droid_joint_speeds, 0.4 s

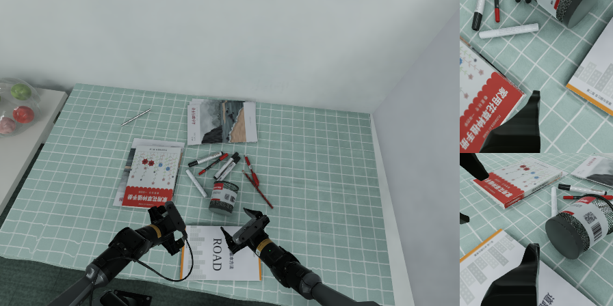R joints 49 86 -32 3 -24 -3, 275 -5 119, 60 64 -48, 73 -69 0, 86. L joints -26 65 -37 0 35 28, 242 173 114, 44 -27 -86, -77 -61 -20, 81. Camera 59 8 962, 47 3 -88, 11 -99 2

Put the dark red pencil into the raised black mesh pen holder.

[-0.09, 0.05, -0.49, 0.15, 0.83, 0.29, 0.00, -0.01, 0.00, 0.00, 0.01, 0.01, 0.00, 0.19]
